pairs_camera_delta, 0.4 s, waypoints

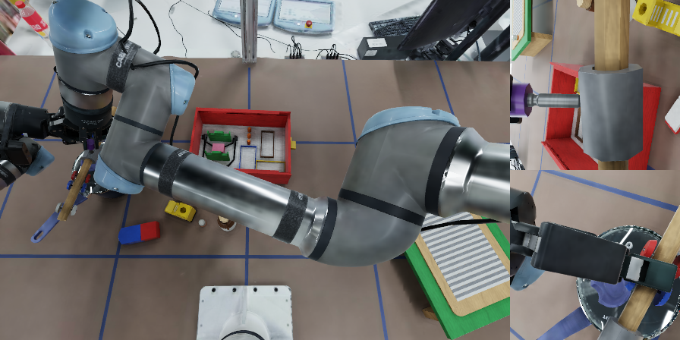R -380 -62 553, -50 42 76, 79 -15 60, 17. L -407 -100 638, 86 8 51, -50 42 76, 23. Camera 788, 1 -36 -93

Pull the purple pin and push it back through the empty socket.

R: position x=+8 y=-10 z=-15 rotation rx=+0.0 ry=-0.1 rz=+0.1 grip=-17 | L: position x=+0 y=+0 z=+1 grip=-23
